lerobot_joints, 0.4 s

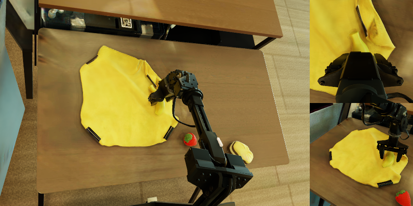R joints -13 29 1 1 58 -28, 371 -88 28, -1 1 -100, 23 -97 -1, 44. Camera 150 249 721, 26 -41 -88, -12 -91 39
{"j1.pos": -13.2, "j2.pos": 29.3, "j3.pos": 1.3, "j4.pos": 1.3, "j5.pos": 58.3, "j6.pos": -27.7, "grip.pos": 86}

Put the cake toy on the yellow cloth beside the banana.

{"j1.pos": -14.1, "j2.pos": 25.2, "j3.pos": -2.2, "j4.pos": 0.7, "j5.pos": 66.8, "j6.pos": -28.8, "grip.pos": 100}
